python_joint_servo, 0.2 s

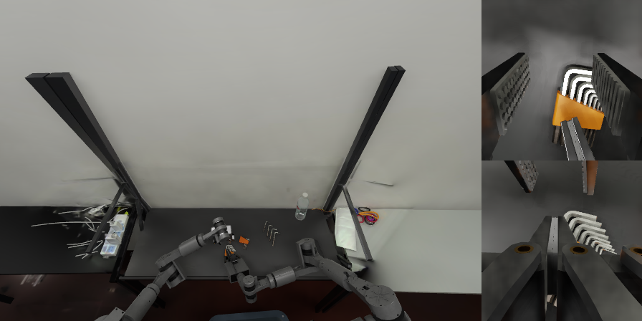R joints -42 107 15 -91 -15 86 94, 410 83 36, 78 32 -54, 27 -95 -17, 0. L joints 25 102 -50 -75 -39 107 -74, 466 96 48, 15 -1 -99, 4 -100 2, 45. Camera -48 1 1213, 70 -2 -72, -6 -100 -3
right.servo_j([-0.731, 1.864, 0.267, -1.580, -0.265, 1.502, 1.640])
right.gripper.move(0.000)
left.servo_j([0.432, 1.782, -0.877, -1.306, -0.675, 1.871, -1.285])
left.gripper.move(0.045)

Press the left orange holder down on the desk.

right.servo_j([-0.749, 1.865, 0.254, -1.563, -0.281, 1.482, 1.656])
left.servo_j([0.422, 1.766, -0.811, -1.291, -0.717, 1.822, -1.316])
left.gripper.move(0.047)
